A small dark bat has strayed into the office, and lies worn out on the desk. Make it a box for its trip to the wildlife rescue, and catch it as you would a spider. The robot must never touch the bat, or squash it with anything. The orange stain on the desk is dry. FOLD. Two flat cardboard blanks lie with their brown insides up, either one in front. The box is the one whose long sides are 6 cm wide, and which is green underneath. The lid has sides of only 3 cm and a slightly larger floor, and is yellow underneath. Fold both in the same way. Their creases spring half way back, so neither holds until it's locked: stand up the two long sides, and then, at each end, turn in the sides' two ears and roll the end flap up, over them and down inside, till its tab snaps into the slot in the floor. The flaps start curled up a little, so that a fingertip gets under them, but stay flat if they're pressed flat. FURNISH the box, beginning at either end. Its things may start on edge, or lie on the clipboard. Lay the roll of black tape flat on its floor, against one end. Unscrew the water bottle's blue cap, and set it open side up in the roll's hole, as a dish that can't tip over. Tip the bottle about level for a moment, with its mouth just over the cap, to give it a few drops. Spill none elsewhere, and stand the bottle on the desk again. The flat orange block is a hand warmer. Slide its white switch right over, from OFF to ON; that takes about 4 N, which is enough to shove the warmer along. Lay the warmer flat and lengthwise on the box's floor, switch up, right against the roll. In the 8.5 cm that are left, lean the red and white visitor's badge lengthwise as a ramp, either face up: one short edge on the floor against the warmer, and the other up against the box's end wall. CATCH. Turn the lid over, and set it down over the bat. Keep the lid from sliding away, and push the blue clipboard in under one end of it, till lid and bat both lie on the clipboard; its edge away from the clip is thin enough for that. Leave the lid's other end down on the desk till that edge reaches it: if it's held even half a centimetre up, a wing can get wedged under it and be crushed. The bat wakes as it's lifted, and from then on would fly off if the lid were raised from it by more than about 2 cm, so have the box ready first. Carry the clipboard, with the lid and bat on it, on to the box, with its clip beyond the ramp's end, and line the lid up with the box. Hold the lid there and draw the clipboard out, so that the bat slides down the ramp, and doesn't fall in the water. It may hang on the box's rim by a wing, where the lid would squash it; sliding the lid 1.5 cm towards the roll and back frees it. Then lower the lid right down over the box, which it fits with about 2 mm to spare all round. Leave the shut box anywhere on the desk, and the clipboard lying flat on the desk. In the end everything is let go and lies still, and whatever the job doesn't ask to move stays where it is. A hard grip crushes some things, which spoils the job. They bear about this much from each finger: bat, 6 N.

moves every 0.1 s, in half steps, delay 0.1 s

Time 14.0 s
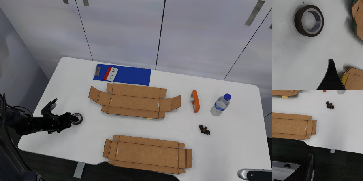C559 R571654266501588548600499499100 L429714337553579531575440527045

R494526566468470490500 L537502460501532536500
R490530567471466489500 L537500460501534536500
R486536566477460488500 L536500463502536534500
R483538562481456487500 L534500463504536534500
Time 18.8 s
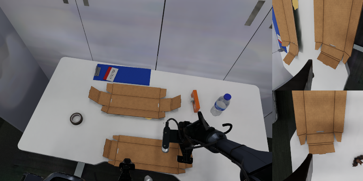C559 R546698306503599510513489599100 L491707283494574567491567426099

hold
hold
L497528507502502502460
L496558513504502501460
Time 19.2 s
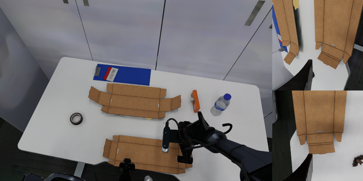C559 R546698306503599510513489599100 L491707283493573568490567427092

L498554511502502502460
L500562512500500498460
L503572516497500496471
L503560514497500494488
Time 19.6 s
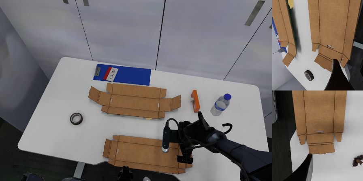C559 R546698306503599510513489599100 L489717285492571570487569429029

L503564514495498495500
L503572516493496493500
L502560512493496493500
L503548518495498495500
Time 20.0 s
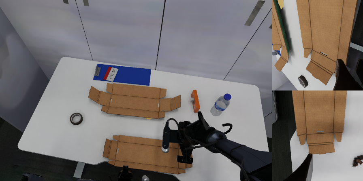C559 R546698306503599510513489599100 L489727287493572569488569428023

L500500500500500500500
L500500500
L495496495
L497496496
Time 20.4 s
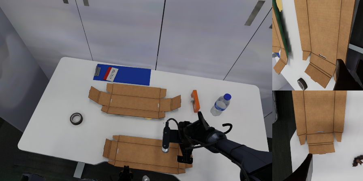C559 R546698306503599510513489599100 L489727287494572569487568428023

L500496498
L504496497
L506498497
L506498497
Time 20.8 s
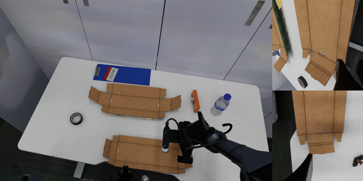C559 R546698306503599510513489599100 L488727287492572569487568428023

L506496497
L506498497
L506498497
L506498497
L515502495485496499500
L527508493470490502500
L541512490455486500478
L555516490441484499478
L571522487424484498492
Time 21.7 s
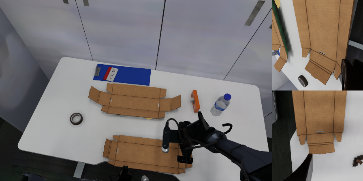C559 R546698306503599510513489599100 L488727287491572569486568428004

L584526484410484497500
L600532481395488493500
L614538478380492490500
L632544475367500485500
L650546476355506479500
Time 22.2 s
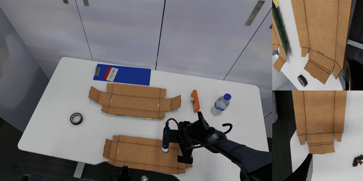C559 R546698306503599510513489599100 L487728287490572568485567427000

L652544477357506476500
L654544477357506476500
L654544477357506476500
L654544477357506476500
L655544479357506476500
L655544479357504476500
L655544479357504476500
L655544479357504476500
L655544479357504476500
L655544479357504476500
L655544479357504476500
L655544479357504476500
L655544479357504476500
L500500500500500500500
hold
L498500500
L496500501
L494500501
L492500501
L490500502
L490490502
L490490500
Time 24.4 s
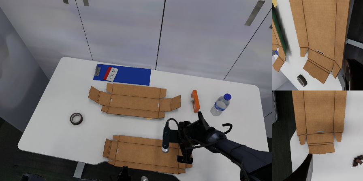C559 R546698306503599510513489599100 L487728286490573568485566427000

L490492502
L487496505
L485498507
L485498507
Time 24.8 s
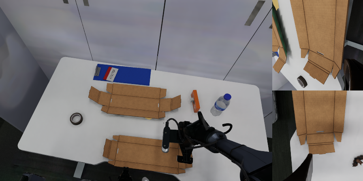C559 R546698306503599510513489599100 L488727286492573568485566427000

L475484509
L465468509
L463460507
L464458505
L464458503
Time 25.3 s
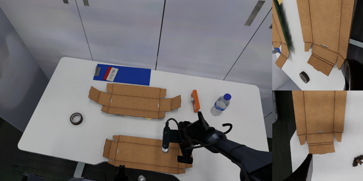C559 R546698306503599510513489599100 L484722286491573568485566427000

L464456503
L485468509488490500500
L509482515475480499500
L528494517463478497500
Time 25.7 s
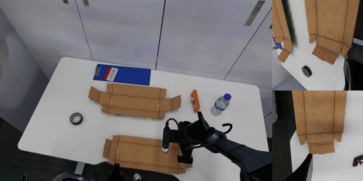C559 R546698306503599510513489599100 L480715287489575565487564424000

L543502514456478492500
L558514505451488491500
L565524498451496489500
L573538488451506489500
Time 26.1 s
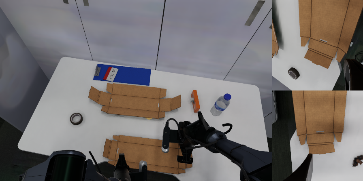C559 R546698306503599510513489599100 L486715290484588545498545411000

L578548483453512489500
L556542485468512492500
L554546486471516489500
L560552483471518487500
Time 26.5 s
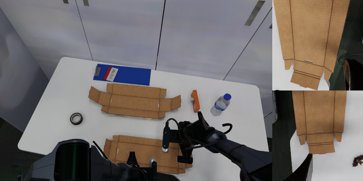C559 R546698306503599510513489599100 L496721287490596525495524403000

L556546485475516486500
L539552493484510491500
L520560500493502493500
L511570506
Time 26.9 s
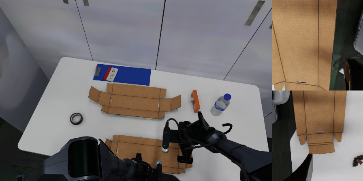C559 R546698306503599510513489599100 L502728285494599514489513402000

L510572508
L513548514
L514526518
L515510534
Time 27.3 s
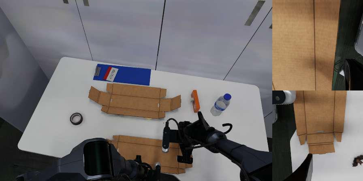C559 R546698306503599510513489599100 L502737285494599513488512401000

L515508548
L515508556
L511508559
L509508557
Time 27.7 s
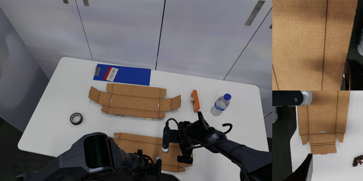C559 R546698306503599510513489599100 L504737292496599513489513401000

L509508557
L507508558
L505508560
L497494529513500506500
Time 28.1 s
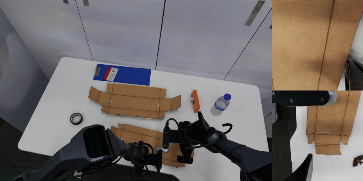C559 R546698306503599510513489599100 L505738301497599513489512401000

L490480500527500513500
L476476490539496515522
L464472495543496512522
L455474509546494508514
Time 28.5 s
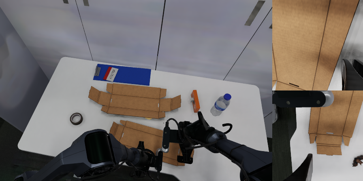C559 R546698306503599510513489599100 L503735302490596527487525404014

L452476515545496504500
L454478517545498500500
L460480516538502497500
L468484512531504494500
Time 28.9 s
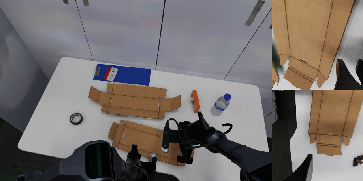C559 R546698306503599510513489599100 L495731303486586550487548413022

L474486511523504494500
L479490508519504492500
L481492506515504493500
L483492505513504493500
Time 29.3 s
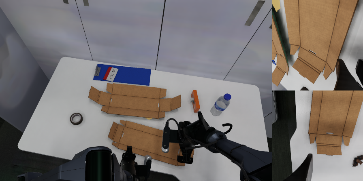C559 R546698306503599510513489599100 L491729304490579561487560421022

L483494505511506496500
L481494506511506496500
L485496505509504496500
L491498504506502497500
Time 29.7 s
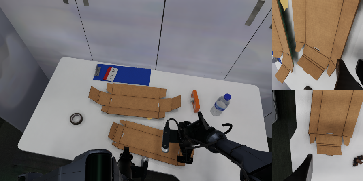C559 R546698306503599510513489599100 L489728305495575566487565425022

L494502501
L494504501
L492504501
L492504501
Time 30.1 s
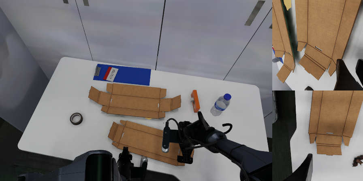C559 R546698306503599510513489599100 L489727305496574567487567427022

L494504501
L494504501
L494504501
L496502501
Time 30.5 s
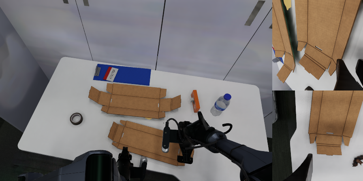C559 R546698306503599510513489599100 L488727305496574568487567427022

hold
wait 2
L511512506502502500500
L523524512
L523532524
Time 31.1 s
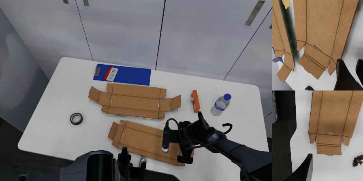C559 R546698306503599510513489599100 L488729305496573568485567427022

L522534532
L515534538
L513534538
L513520528502498498493
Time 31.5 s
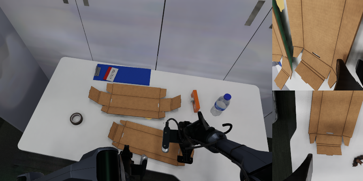C559 R546698306503599510513489599100 L489735310495573568485567427022

L514506520502498498493
L514498512502500498490
L512496510500500498493
L512496510500500498489
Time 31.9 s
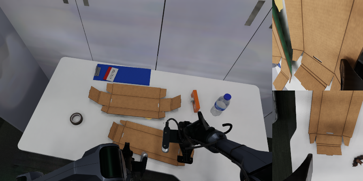C559 R546698306503599510513489599100 L489737313495573568485567427009

L514494510500500498492
L513496506499500496495
L512502498495500495500
L506500491481500495500
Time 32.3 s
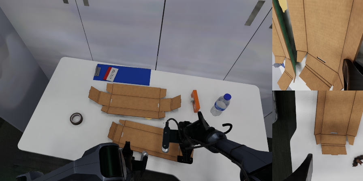C559 R546698306503599510513489599100 L489736314495571570483569429003

L501494484467500496500
L496496476455502500498
L492500471450502503498
L490502469450502505498
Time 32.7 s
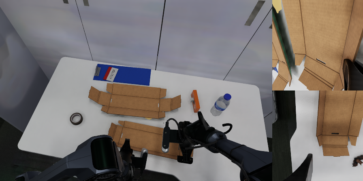C559 R546698306503599510513489599100 L489735314495580559483558420002

L490502467448500506498
R488524510488502502500 L489502465448500504498
R474548521477506506500 L491504465447500502498
R476542515479506506500 L501502473463500497498
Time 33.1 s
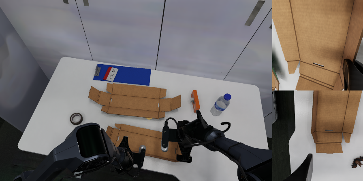C559 R545700308503600509512491599100 L485734311489592538479535409002

R478542510477506506500 L510502476467500496498
R478542510477506508500 L510504476469498496498
R478544510477506508500 L512504477469498496498
R484530503483506507500 L515502481478498492498
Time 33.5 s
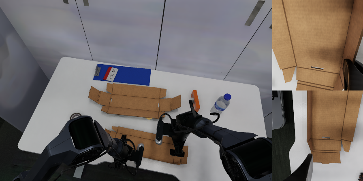C559 R541708312499600498515502599100 L482734308484596522478518404002

R488524500485506507500 L515504485482498491498
R488520500487504507500 L513506485482498493498
R488520500487504507500 L516506487482498493498
R490518500487504507500 L514508489484498493498
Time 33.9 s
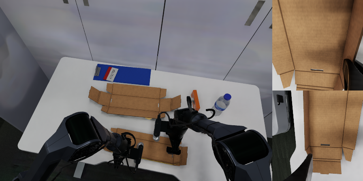C559 R538713314495600492517509598100 L482734307484598512479509403002

R492514500489504504500 L514508489489498494498
R491512498489504504500 L512508490489498494498
R491512498489502504500 L512510490489498494498
R493512497489502506500 L510510490489496496498
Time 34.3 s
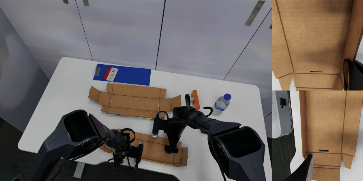C559 R537715315493599488519514597100 L482734306484599506479502402002

R495510495491502504500 L510510490491496496498
R497504493493502503500 L511510492495496495498
R499500492 L509510494
R499498492 L509510494
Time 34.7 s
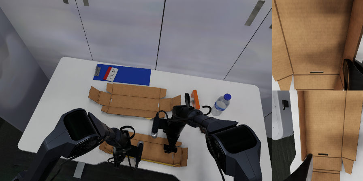C559 R536717315491598485519516597100 L482733306484599502479499402002

R500498492 L509510494
R500498492 L509510494
R501498494 L509510494
R499498496 L509510496
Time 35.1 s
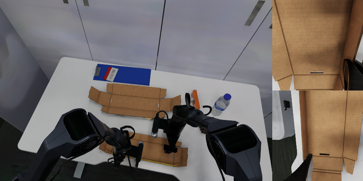C559 R536717315490598484519518597100 L482733306484599502479499402002

L509510496
L509510496
L509510496
L509510496
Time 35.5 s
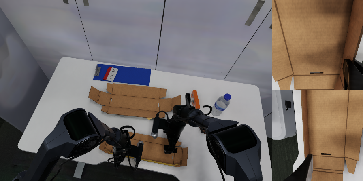C559 R536717314490598483519519596100 L482734306484599502480499402002

L509508496
L509508496
R502524502496500501500 L504506497
R503548506490500502500 L500502500
R505564505488500500500
R507570503486500501500 L504502501
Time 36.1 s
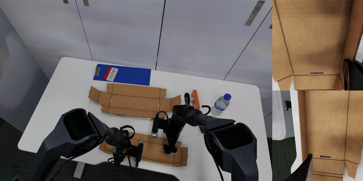C559 R536721315490597480519522596100 L482734305484599502480499402002

R504570501490498502500 L504502499
R502570500 L504502499
R499546492 L504502501
R496524491 L504502501
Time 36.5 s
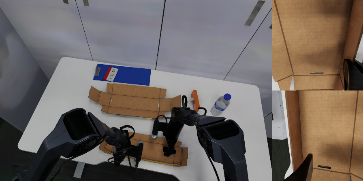C559 R537733314489596473518528594100 L482734306484599502480499402002

R495510485 L504502501
R495506472 L504502499
R496496476 L504502499
R493486485502500500500 L504502501
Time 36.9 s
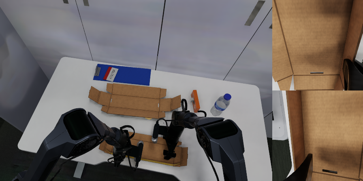C559 R537735311489596473519529594100 L482734306484599502480499402002

R492482491 L504502501
R493480493500500500500 L504502501
R495484493 L504502499
R494488491 L504502501
